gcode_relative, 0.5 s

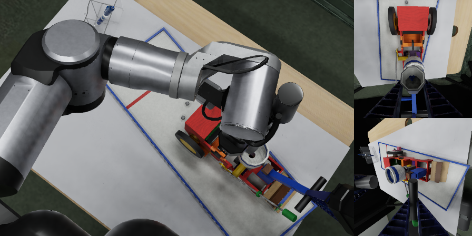R 378 -163 198, 7 67 -74, -7 -74 -67, 15. L 389 9 227, 4 -5 -100, 100 -8 5, 38. Camera 146 -2 1197, 19 14 -97, 59 -81 0

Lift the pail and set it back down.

T1 G91 G1 X0.0 Y0.0 Z0.0 A0.0 B0.0 C0.0 S0.0
T2 G91 G1 X2.0 Y-43.9 Z-15.9 A-4.8 B2.4 C2.8 S0.0
